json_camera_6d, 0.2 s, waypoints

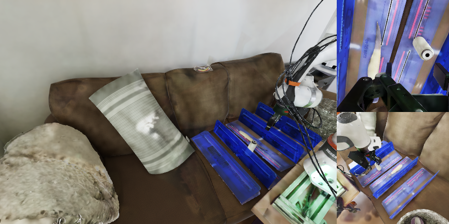R 611 90 980, -10 79 60, -77 32 -56, 64. Camera 883, 5 -80 -59
{"arm": {"position": [0.611, 0.090, 0.980], "rotation": [0.635, 0.518, -0.573, -0.766, 0.324, -0.556], "gripper": 0.064}}

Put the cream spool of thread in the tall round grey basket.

{"arm": {"position": [0.575, 0.112, 0.994], "rotation": [0.628, 0.511, -0.586, -0.770, 0.303, -0.561], "gripper": 0.064}}
